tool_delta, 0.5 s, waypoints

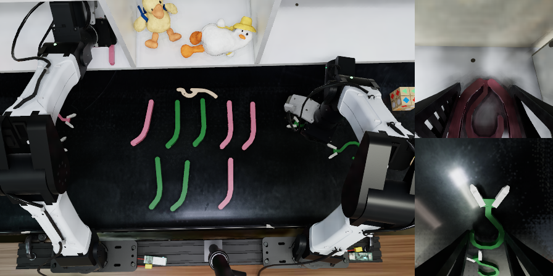R 285 869 238, 0 100 -4, 45 4 89, 46. L -269 779 491, -1 67 74, 100 0 2, 72. Camera 891, 1 97 24, 100 -1 0

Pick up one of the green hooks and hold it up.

R504502507498501501455 L500500500500500500499
